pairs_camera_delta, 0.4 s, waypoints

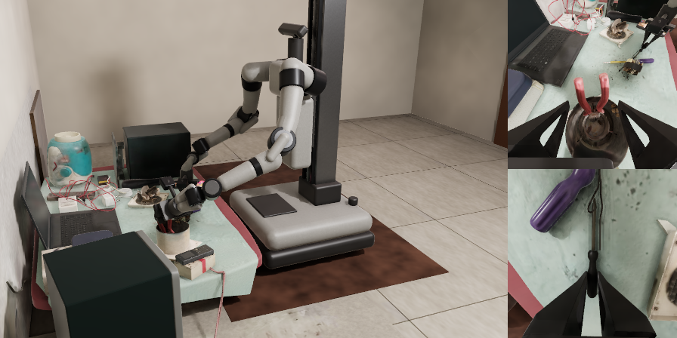R -294 136 2123, -1 99 14, -100 -2 7, 16. L -304 159 1690, -49 34 80, 79 -21 58, 79. Base. Camera 873, 0 -94 -34

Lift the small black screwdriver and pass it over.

R: position x=-3 y=-15 z=+14 rotation rx=+0.4 ry=-0.1 rz=+0.5 grip=-16 | L: position x=+5 y=-1 z=+1 rotation rx=+0.0 ry=+0.7 rz=+0.0 grip=+2 | base forward=+0 left=+0 turn_left=+0.0
